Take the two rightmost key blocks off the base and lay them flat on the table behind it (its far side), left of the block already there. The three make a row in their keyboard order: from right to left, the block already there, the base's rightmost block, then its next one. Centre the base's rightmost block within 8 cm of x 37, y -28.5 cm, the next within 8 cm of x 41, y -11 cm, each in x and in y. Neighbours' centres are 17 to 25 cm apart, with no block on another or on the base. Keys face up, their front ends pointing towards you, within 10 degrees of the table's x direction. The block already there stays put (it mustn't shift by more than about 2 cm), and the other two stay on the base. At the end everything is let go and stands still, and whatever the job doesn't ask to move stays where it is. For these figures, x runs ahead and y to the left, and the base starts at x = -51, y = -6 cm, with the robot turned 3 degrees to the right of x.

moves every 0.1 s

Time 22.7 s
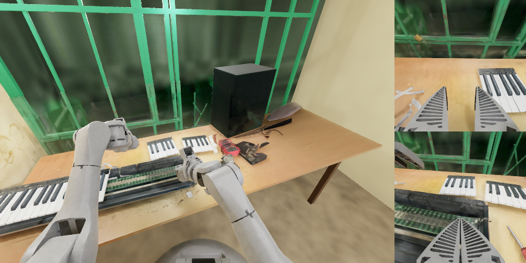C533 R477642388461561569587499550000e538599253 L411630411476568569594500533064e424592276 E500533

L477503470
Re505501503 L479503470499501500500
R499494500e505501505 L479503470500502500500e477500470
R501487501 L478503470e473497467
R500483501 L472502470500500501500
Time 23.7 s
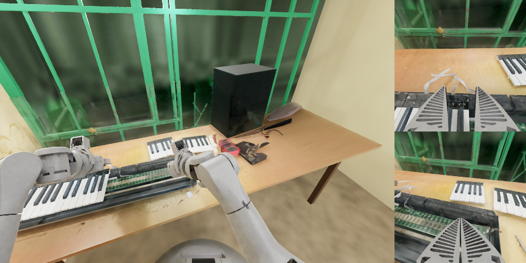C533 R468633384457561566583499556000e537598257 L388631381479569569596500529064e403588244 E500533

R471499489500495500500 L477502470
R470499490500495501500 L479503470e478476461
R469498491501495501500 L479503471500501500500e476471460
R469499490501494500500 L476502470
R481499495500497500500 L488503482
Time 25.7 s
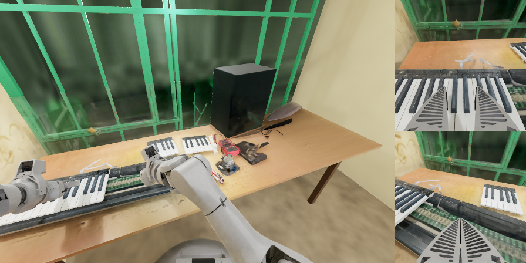C533 R441633373447561559574499567000e533596261 L370633355481570569597501526064e392568214 E500533

L499497502
L498497502
L498497502
L498497502
L498497502
L498497502
L499498501
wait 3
R498507501 L498506503
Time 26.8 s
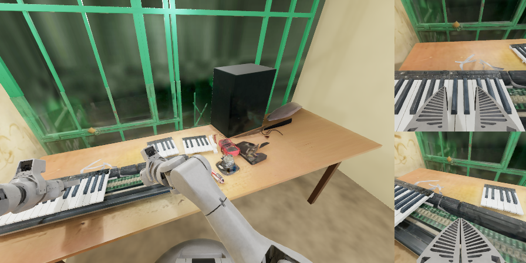C533 R441634374447561559574499567000e533596261 L369633355481569570596501526064e392568214 E500533

R496513502 L498511504
R497514502 L498512504
R499510501 L498507504
R499509501e507502505 L499505503
R499508501e507502506 L500505503
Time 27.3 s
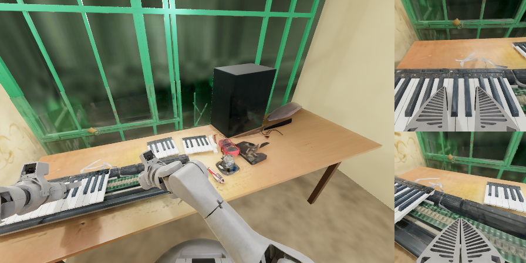C533 R439639374447561559574500567000e534596261 L368637357480569570596501527064e391569215 E500533

R503507505 L500505502
R501506503 L500504502
R500506501 L500503502
R499506501 L500503501
R499506501 L500504501
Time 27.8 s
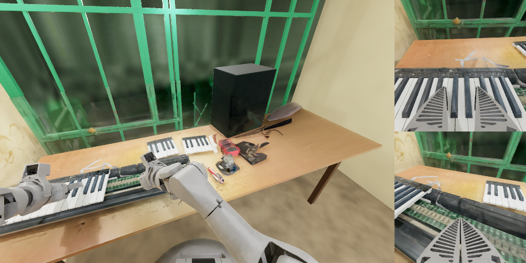C533 R439641375447561559574499567000e535596262 L368639358480569570596501526064e391569215 E500533

R500504500 L500504500
R500502500e505501504 L500503500500499499460
Re505501504 L501502500500499500460
R503501502 L501501500500500500460
R502501501 L500501499500500500462
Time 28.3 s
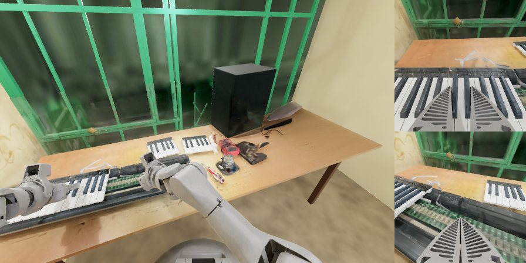C533 R438642375447561559574499567000e536596263 L368640358480569570596500527040e392569216 E500533

L500501499500500500462
L500501499500500500462
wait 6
L500500500
L500498501
L500497502
L500496502
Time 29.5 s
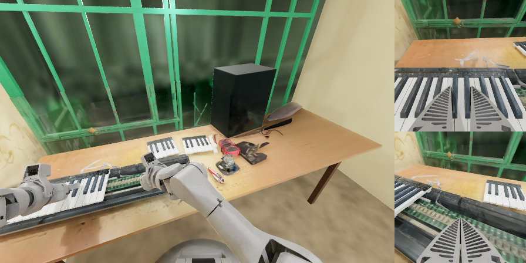C533 R439642375447561559574499567000e536596263 L368640358480569570596500527040e392569216 E500533

L500494502
L500493502
L500490502
L501487503
L502481504
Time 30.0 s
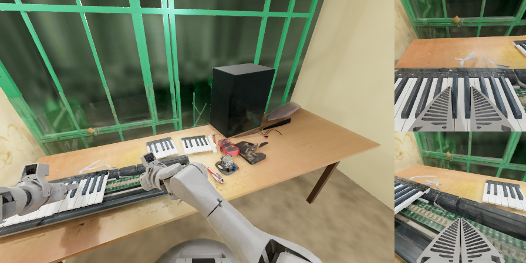C533 R439642375447561559574499567000e536596263 L368639356480570568596500527040e391569216 E500533

L503475505
L504469509
L504468510
L503476510
L503493504e496496502
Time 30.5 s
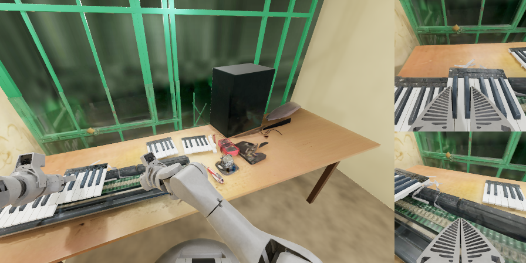C533 R439642375447561559574499567000e536596263 L369629358480569570596500527039e391569217 E500533

L502497502e497495501
L501498501
L501498502
L501497502
L501497502
L501498502
L501498502
L501497502
L501497502
L501498502
L501498502
R500492500 L504497515
R501485500 L506497528
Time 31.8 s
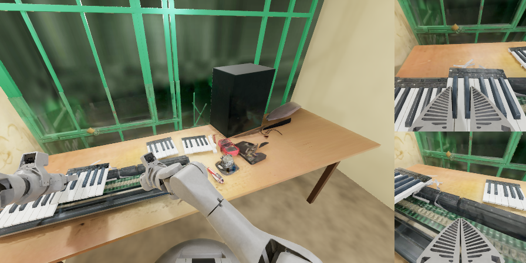C533 R439641375447561559574499568000e537597263 L370630361480569569596500527039e390568220 E500533

R506478500502499502500 L507493537
R511477500504499504500 L506492539501499500490
R514484500503500503500 L505491535
R516489498504501504500 L505490535502498500490e493495533
R519491497505501504500 L506492537e494494536
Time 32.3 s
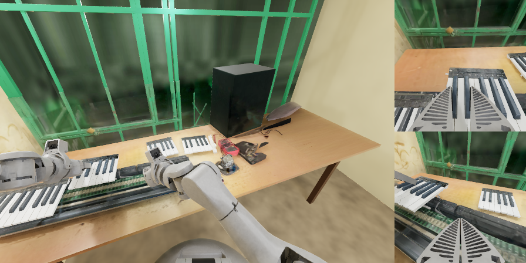C533 R444632374443555562573499568000e543600260 L375630377479570569596500529039e388570236 E500533

R523493497505500504500 L504490540501498500490
R515495500503500503500 L501489528
R512497500502501502500 L502488529
R511493499502500503500 L505495533501498500490
R514493499503500503500 L504491539502497501490
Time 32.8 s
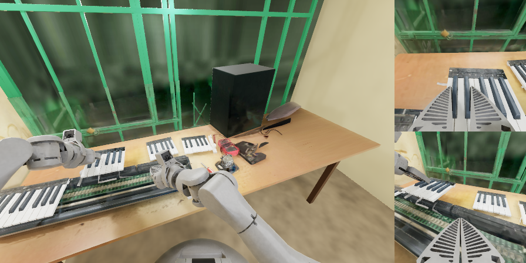C533 R452630373441549564573499568000e551603255 L378630391478570568595501531039e388570252 E500533

R509496500 L501488528502498500490
R507497499 L502490528
R508495500501500502500 L505497533501498500490
R509495500502500502500 L507496538
R506496500 L503491527
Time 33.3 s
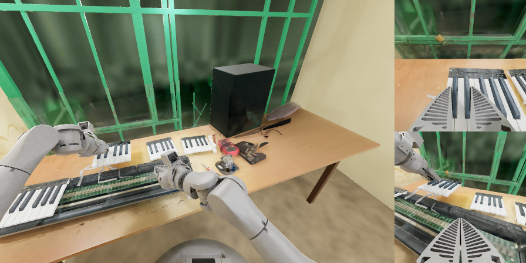C533 R456629372440546565573499568000e556604253 L380630406476570567594501533039e392570267 E500533

R503497501 L503495527502498499490
R501497502 L505504532
R500497501 L508504538502498499490
R500497501 L503497526
R501498501 L504505521
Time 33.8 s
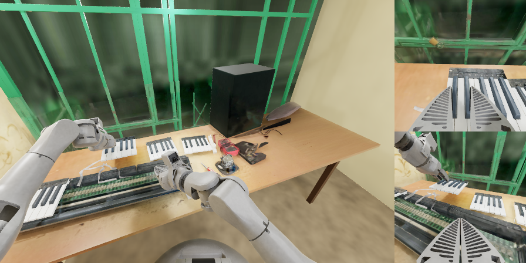C533 R456629372440546565573499568000e556604252 L382633418474569567594501535039e396569278 E500533

R501498501 L504518523
R500498501 L505522524501499499490
R500498501 L502509517
R500498501 L502509510
R500498501 L501514506
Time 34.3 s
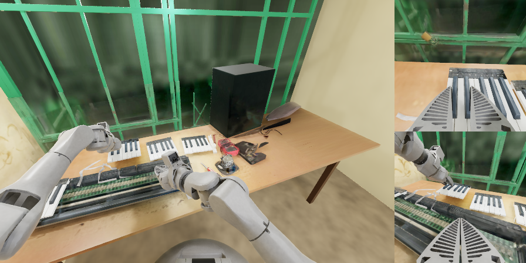C533 R456629372440546565573499568000e556604252 L383643425474569567593500536039e400569285 E500533

R500498501 L501516504
L500510504
L500507503
L500506503
L500506502
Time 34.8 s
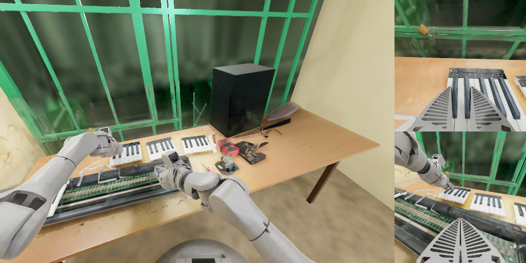C533 R456628372440545566573499568000e556604252 L384650425474569567593500536039e402570286 E500533

L500504502
L499502502
L500503502
L500503502
L500504501
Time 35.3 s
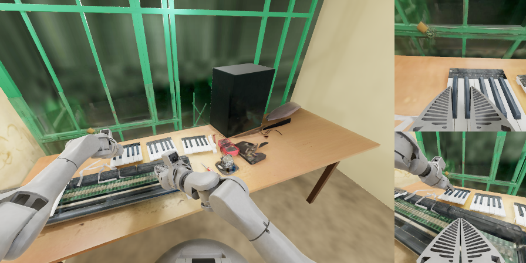C533 R456628373440545566573499568000e556604252 L383652426474569568593499536039e403570286 E500533

L500503500
hold
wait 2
L500501500499500501522
L500501500499500500522
L500501500500500500521
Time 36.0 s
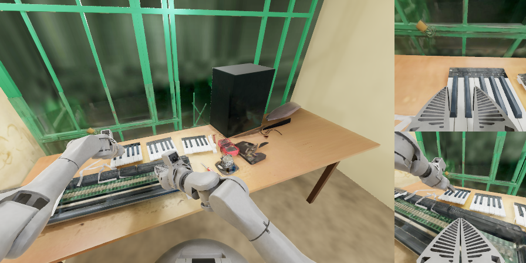C533 R456628373440545566573499568000e556604252 L383653426474569568593500536057e403570287 E500533

L500499501500500500505
hold
L500498501
hold
L501487500500500500506
L501476500500500500506
L502466494
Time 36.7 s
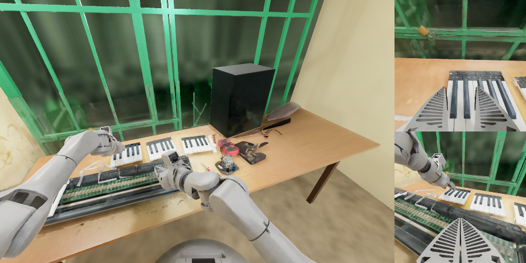C533 R456628373440545566573499568000e556604252 L384647426473569567593500537064e402570285 E500533

L504462487
L509464477
L514468469
L515474467
L514478468
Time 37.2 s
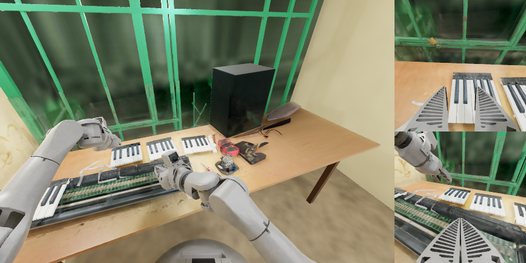C533 R456628373440545566573499568000e556604252 L388629413473569567593500537064e398573276 E500533

L509489481e504513487
L506499494e506509496
L505502499
L501498501
L500497501
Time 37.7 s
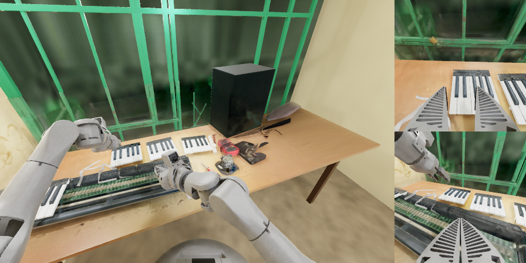C533 R456628373440545566573499568000e556604252 L390628410473569567593500536064e399576273 E500533

L500497500
L500497500
L500498501
hold
L500498500
L500498500
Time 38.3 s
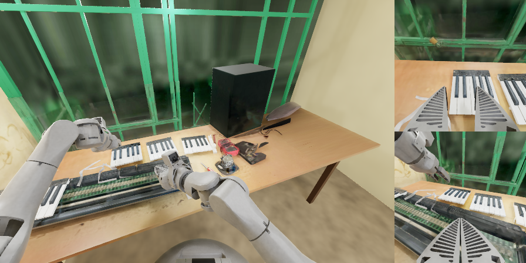C533 R456628373440545566573499568000e556604252 L390628410473569567593500536064e399576273 E500533

hold
L500498501
L500498501
hold
hold
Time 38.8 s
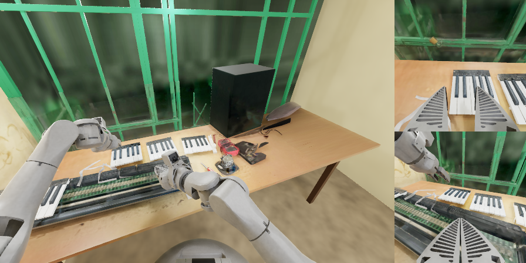C533 R456628373440545566573499568000e556604252 L390628410473569567593500536064e399576273 E500533

hold
hold
hold
hold
hold
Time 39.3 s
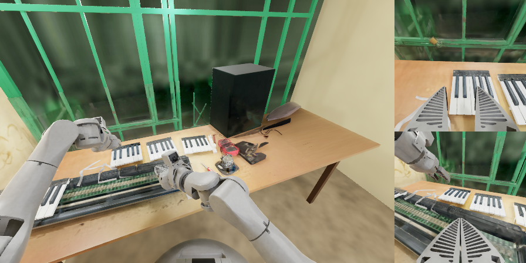C533 R456628373440545566573499568000e556604252 L390628410473569567593500536064e399576273 E500533

done
